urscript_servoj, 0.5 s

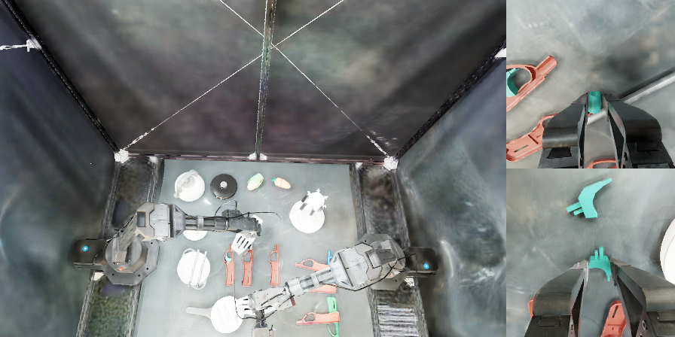R joints 19 35 -8 0 63 -78, -156 -6 15, -1 -1 -100, -13 99 -1, 21. L joints 9 29 4 0 63 -138, 64 39 17, -2 8 -100, 84 -54 -6, 13. Camera -206 45 1264, 42 -2 -91, 2 -100 3
servoj([0.3261, 0.6068, -0.1330, -0.0068, 1.1053, -1.3643]) # right
rq_move(170) # right
servoj([0.1569, 0.4991, 0.0746, 0.0074, 1.0915, -2.4085]) # left
rq_move(200) # left

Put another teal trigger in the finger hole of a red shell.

servoj([0.3205, 0.6049, -0.1304, -0.0068, 1.1042, -1.3626]) # right
rq_move(206) # right
servoj([0.1651, 0.4558, 0.0467, 0.0043, 1.1595, -2.4430]) # left
rq_move(255) # left
